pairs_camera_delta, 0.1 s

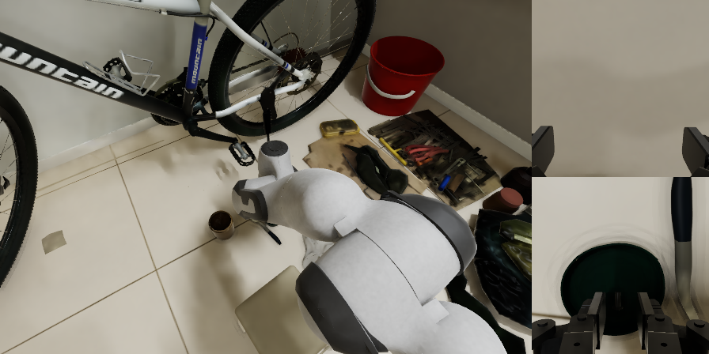R 21 115 963, 0 58 82, -78 51 -36, 22. L -390 409 447, 0 58 81, 48 71 -51, 85. Camera 903, 0 -58 -82

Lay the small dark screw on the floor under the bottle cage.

R: position x=-3 y=-1 z=+9 rotation rx=-0.2 ry=-3.0 rz=-4.1 grip=-1
